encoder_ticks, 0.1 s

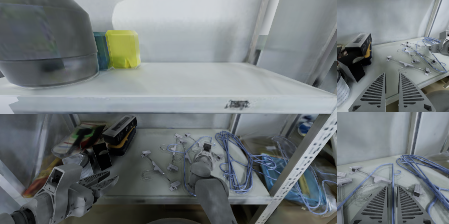R joints -60 9 -16 -112 9 -37 -45, 591 -202 27, 80 -36 -48, -41 -91 0, 23. L joints 103 6 -36 -168 -15 55 -38, 350 234 159, 78 -33 -53, -38 -92 1, 35. Base. Camera 34 23 617, 87 0 -50, 0 -100 0
1370,2152,1866,775,2151,1627,1533,23,3221,2121,1636,139,1877,2675,1617,35,0,0,2048

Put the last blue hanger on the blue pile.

1371,2152,1866,780,2151,1631,1533,0,3221,2121,1636,139,1877,2675,1617,35,0,0,2048
